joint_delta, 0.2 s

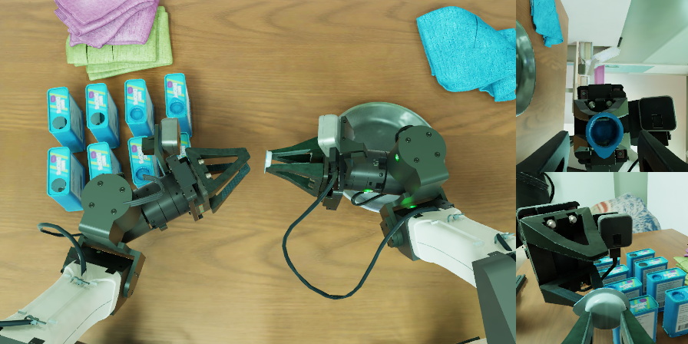R joints 17 94 31 62 -68 4, 284 -3 220, 10 99 -1, 99 -10 -8, 16. L joints -17 76 17 58 46 -90, 282 45 223, 48 -88 -1, 1 0 100, 43. Camera 28 38 915, 33 -2 -94, 0 -100 2

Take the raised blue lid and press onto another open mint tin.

R500500500500500500484 L443506511493431499501
